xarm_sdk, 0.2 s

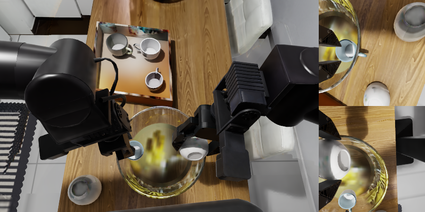R 257 -83 148, -18 22 -96, 13 97 20, 75. L 278 85 114, 5 -13 -99, 96 27 2, 27. Camera 146 8 714, 37 -1 -93, -1 -100 1
right.set_servo_cartesian([256.7, -82.5, 148.5, 168.1, -11.8, 174.8])
right.set_gripper_position(621)
left.set_servo_cartesian([277.8, 85.0, 114.0, 179.0, 8.1, 105.7])
left.set_gripper_position(222)

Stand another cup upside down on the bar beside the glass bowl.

right.set_servo_cartesian([247.1, -94.8, 147.1, 167.5, -17.8, 173.0])
right.set_gripper_position(286)
left.set_servo_cartesian([256.3, 78.6, 109.0, 178.9, 6.0, 103.3])
left.set_gripper_position(230)
